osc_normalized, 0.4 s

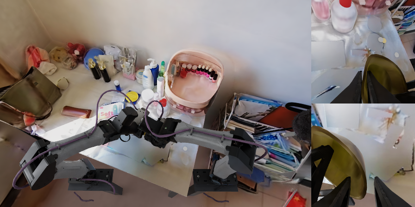R 156 -1 134, 22 25 -94, -40 -86 -32, 33. L 216 31 137, 34 -62 -71, -59 -73 35, 7. Camera -137 -22 972, 50 1 -86, 1 -100 -1

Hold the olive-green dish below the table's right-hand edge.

[-0.003, 0.004, 0.002, 0.006, 0.002, 0.008, 1.00, -0.004, -0.009, 0.003, -0.011, -0.001, -0.012, 1.00]
